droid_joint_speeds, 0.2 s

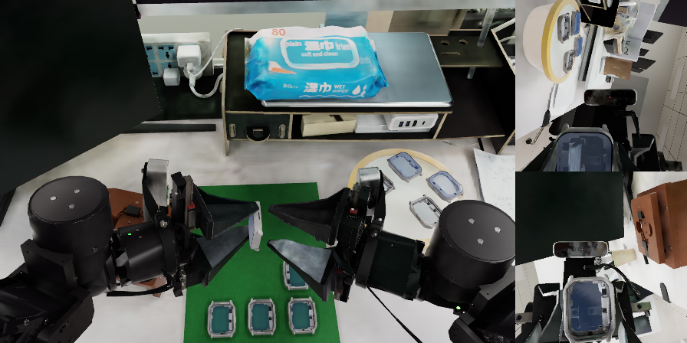R joints 30 86 32 48 -34 97, 302 -15 186, 43 90 -11, -23 -1 -97, 48. L joints -28 85 40 28 38 -85, 317 19 179, 38 -90 -22, 20 -15 97, 36. Camera 72 19 604, 59 -3 -80, -5 -100 0

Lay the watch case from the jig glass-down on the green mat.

[0.00, 0.00, 0.00, 0.00, 0.00, 0.00, 0.45, -0.10, 0.21, -0.23, 0.87, -0.13, -0.55, 0.71]
